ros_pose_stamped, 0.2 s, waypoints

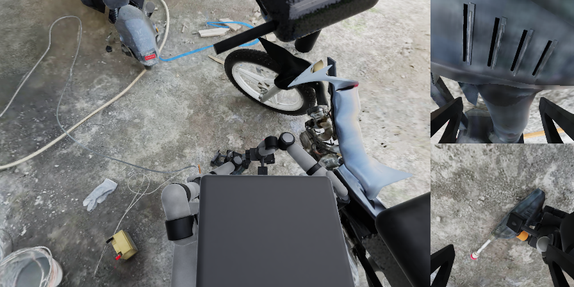R 358 -172 290, -1 0 -100, 0 100 0, 89. L 459 -31 40, 8 25 -97, -96 29 0, 76. Camera -151 46 1407, 48 0 -88, 0 -100 0
right_pose: {position: {x: 0.3577, y: -0.1718, z: 0.2897}, orientation: {x: 0.000, y: -1.000, z: -0.002, w: 0.004}}
right_gripper: {position: 0.0893}
left_pose: {position: {x: 0.4591, y: -0.0311, z: 0.0398}, orientation: {x: -0.589, y: 0.797, z: 0.077, w: 0.106}}
left_gripper: {position: 0.0758}

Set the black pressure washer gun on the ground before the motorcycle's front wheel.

left_pose: {position: {x: 0.4623, y: -0.0260, z: 0.0932}, orientation: {x: -0.597, y: 0.790, z: 0.085, w: 0.109}}
left_gripper: {position: 0.0762}
